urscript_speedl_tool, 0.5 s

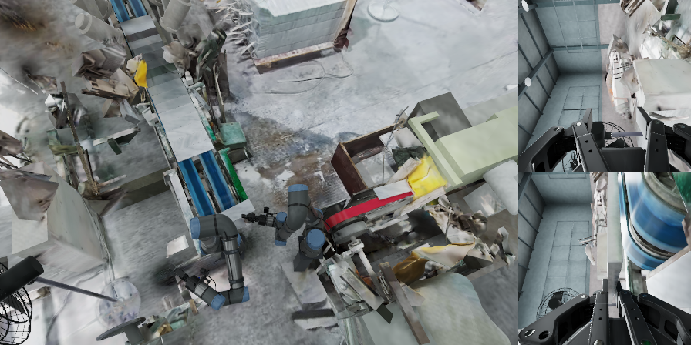R -60 2248 786, -98 0 20, 0 100 0, 11. L -410 1796 342, -82 0 57, -1 100 -1, 60. Camera 2627, 2 89 45, 100 -2 0

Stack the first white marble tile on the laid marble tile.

speedl(in_tool([-0.095, 0.074, 0.075, 0.04, 0.01, 0.00]), a=5) # right
rq_move(255) # right
speedl(in_tool([0.000, 0.000, 0.000, 0.00, 0.00, 0.00]), a=5) # left
rq_move(80) # left
